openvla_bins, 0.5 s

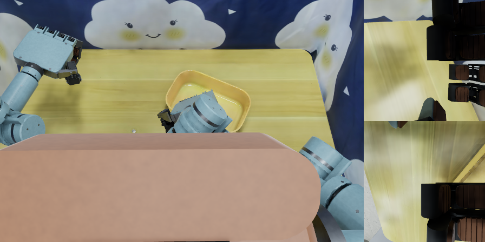R 39 41 848, 26 88 39, -51 47 -72, 142, tips -77 -43 123, -124 -201 94, -99 -215 89, -14 -81 61, 5 -92 52. L -301 -146 825, -17 42 89, -10 -91 41, 21, tips -72 82 101, -70 109 105, -48 122 106, -12 82 60, 8 91 52. Camera 846, 1 -44 -90

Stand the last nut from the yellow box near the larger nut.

132 127 129 128 128 128 255 128 128 128 128 128 128 128 128 128 128 128 128 128 128 128 128 128 128 128 128 128 37 128 128 128 128 128 128 128 128 128 128 128 128 128 128 128
